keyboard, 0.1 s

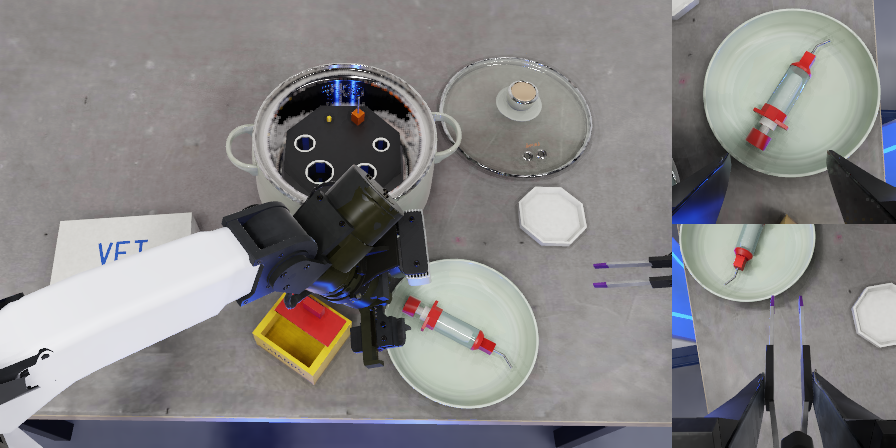R 355 566 246, -44 89 10, 22 0 98, 28. L 68 628 236, 53 84 8, 4 7 -100, 59. Camera 754, 0 88 47, 100 0 0

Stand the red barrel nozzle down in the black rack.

R> x1 L> d7 f7 w3 e4 j1
